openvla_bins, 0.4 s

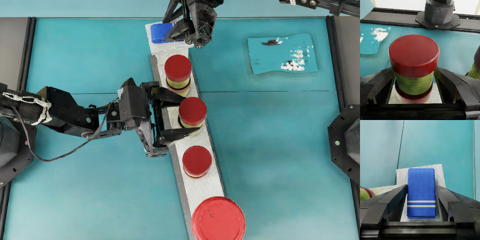R -25 -207 705, -71 26 66, -10 -96 27, 39. L 22 -9 662, 97 -8 25, 15 94 -29, 51. Camera 797, -1 -29 -96

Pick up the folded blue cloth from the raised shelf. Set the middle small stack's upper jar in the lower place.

134 125 92 128 128 128 94 127 123 108 128 125 124 138
